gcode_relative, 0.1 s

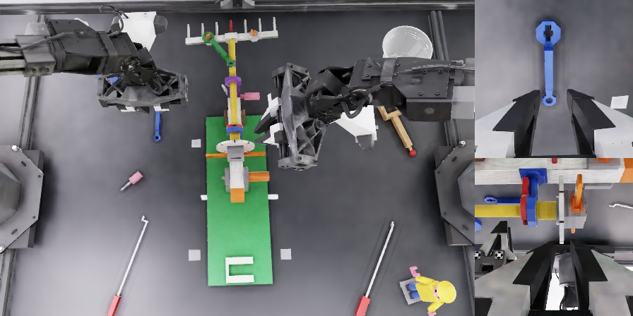R 71 -36 171, -1 58 -82, -100 -3 -1, 12. L 158 158 66, 1 -1 -100, 0 -100 1, 21. Camera -156 -7 800, 29 1 -96, -1 -100 -1

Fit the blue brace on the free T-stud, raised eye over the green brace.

T1 G91 G1 X0.0 Y0.0 Z0.0 A0.0 B0.0 C0.0 S12.6
T2 G91 G1 X0.0 Y0.0 Z0.0 A0.0 B0.0 C0.0 S22.5
